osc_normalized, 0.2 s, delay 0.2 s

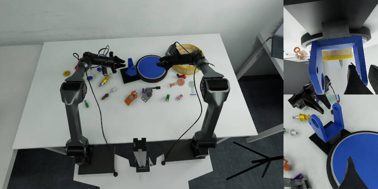R 474 -139 142, 33 78 -52, 87 -47 -15, 39. L 511 87 100, 20 -84 -51, 98 16 12, 20. Camera -144 -4 924, 46 -1 -89, -6 -100 -1

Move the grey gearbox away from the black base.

[-0.121, 0.020, 0.028, -0.103, -0.041, 0.083, 0.37, -0.060, 0.056, 0.054, 0.038, -0.130, -0.069, 0.57]
